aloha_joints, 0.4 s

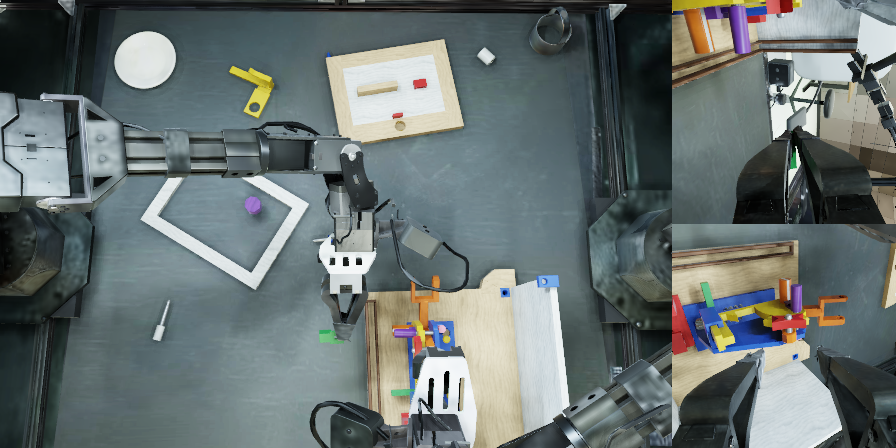R joints 35 17 -6 -23 94 36, -156 -109 170, 46 3 -89, 89 1 46, 39. L joints 10 33 -6 -64 83 28, -110 -6 143, -90 -6 -44, -44 0 90, 0. Camera -122 3 857, 20 0 -98, 1 -100 0
[0.180, 0.574, -0.098, -1.120, 1.453, 0.495, 0.00, 0.611, 0.296, -0.107, -0.403, 1.633, 0.636, 0.63]

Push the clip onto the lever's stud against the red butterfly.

[0.218, 0.563, -0.018, -1.262, 1.353, 0.115, 0.00, 0.566, 0.293, -0.153, -0.366, 1.639, 0.083, 0.55]
